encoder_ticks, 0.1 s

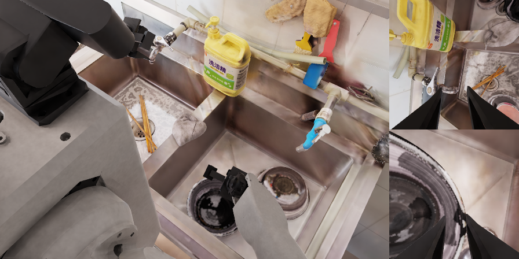R joints -21 -46 64 101 20 -28 35, 448 -98 61, 33 34 -88, 91 12 39, 31. L joints 52 84 -61 -133 21 41 32, 481 242 448, 55 -30 -78, -84 -14 -53, 38. Camera 17 -264 1041, 45 33 -83, 60 -80 0
1812,1527,2775,3202,2281,1724,2447,31,2644,3003,1350,531,2286,2520,2414,38

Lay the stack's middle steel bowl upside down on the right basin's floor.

1825,1476,2762,3208,2265,1749,2445,0,2644,3003,1350,531,2286,2520,2414,40
